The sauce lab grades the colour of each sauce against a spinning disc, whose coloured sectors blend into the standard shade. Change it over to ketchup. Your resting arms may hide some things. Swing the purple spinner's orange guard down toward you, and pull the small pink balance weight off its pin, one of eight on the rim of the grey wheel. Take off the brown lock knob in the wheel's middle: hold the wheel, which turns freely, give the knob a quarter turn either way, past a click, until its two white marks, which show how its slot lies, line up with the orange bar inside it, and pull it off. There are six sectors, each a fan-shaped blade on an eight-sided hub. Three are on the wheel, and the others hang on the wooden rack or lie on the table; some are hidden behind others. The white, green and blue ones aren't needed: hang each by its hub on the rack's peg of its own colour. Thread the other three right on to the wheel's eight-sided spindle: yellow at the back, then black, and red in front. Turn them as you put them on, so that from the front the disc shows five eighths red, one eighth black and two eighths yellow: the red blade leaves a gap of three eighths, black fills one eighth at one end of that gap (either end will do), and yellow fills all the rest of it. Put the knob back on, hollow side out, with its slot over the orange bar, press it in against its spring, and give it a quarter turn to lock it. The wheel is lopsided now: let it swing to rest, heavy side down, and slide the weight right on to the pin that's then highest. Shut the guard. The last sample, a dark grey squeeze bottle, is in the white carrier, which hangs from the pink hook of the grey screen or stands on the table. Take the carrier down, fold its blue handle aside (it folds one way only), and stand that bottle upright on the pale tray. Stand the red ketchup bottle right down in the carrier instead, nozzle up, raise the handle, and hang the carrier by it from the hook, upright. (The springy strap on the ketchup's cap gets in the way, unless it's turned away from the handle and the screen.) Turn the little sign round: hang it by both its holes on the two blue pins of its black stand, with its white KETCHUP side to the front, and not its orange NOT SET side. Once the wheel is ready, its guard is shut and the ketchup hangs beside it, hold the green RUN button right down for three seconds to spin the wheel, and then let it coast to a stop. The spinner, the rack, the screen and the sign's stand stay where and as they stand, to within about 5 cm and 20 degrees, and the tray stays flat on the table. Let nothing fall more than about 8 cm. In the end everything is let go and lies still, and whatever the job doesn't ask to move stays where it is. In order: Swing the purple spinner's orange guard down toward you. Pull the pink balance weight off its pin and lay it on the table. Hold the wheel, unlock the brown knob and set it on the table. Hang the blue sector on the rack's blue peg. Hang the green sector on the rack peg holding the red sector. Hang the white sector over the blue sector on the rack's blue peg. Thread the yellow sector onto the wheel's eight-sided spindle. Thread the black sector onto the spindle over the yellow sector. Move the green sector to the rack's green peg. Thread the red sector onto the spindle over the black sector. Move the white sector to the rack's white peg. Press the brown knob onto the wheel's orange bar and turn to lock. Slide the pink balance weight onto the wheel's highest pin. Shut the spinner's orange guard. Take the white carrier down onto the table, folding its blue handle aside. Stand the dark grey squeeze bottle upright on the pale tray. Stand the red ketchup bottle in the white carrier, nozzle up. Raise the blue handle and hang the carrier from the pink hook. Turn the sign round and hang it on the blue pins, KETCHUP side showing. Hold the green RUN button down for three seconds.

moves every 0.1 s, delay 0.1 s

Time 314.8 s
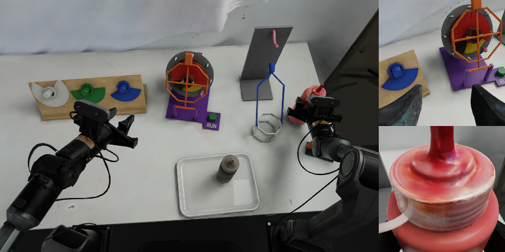C566 R602689362513545588598510481067 L451652328531551580593502463046

R499487503504499499490
R500489503504499499490
R500492502503500499490
R500494502
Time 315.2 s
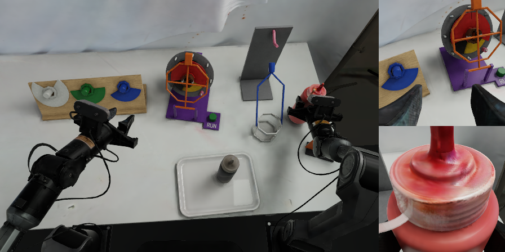C566 R602687362513544589598509482067 L451652328531551580593502463046

R501494502
R501496502
R501498501
hold
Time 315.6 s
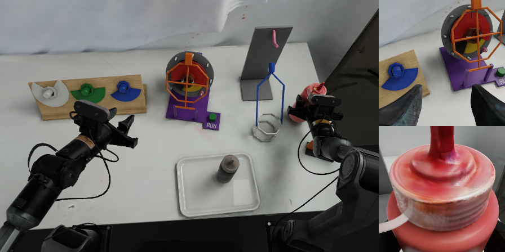C566 R602686362513542590598509482067 L451652328531551580593502463046

hold
hold
hold
hold
